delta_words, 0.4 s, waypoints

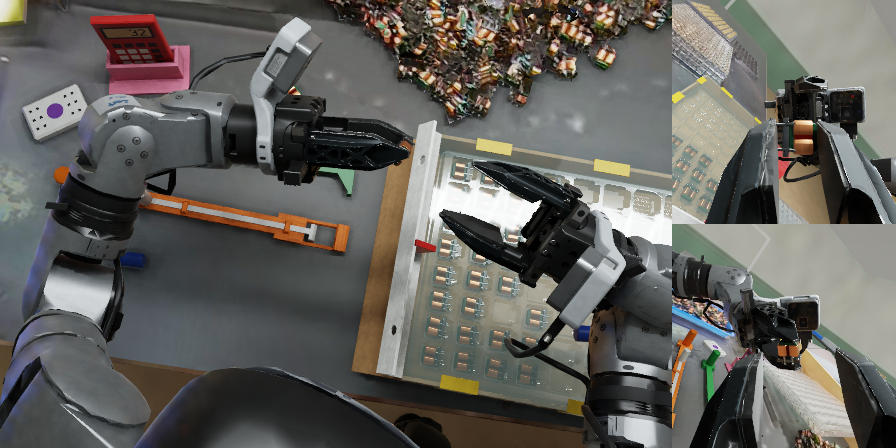R 100 508 142, -89 -25 37, 44 -60 66, 40. L 47 518 184, 98 -13 -13, -19 -74 -64, 21. Camera 724, 0 97 23, 100 0 0

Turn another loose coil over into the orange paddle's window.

R left 5 up 8 near 2 tipaway 5 ccw 2 tipleft 4 close 1 L up 14 near 12 tipnear 4 tipright 5 close 6
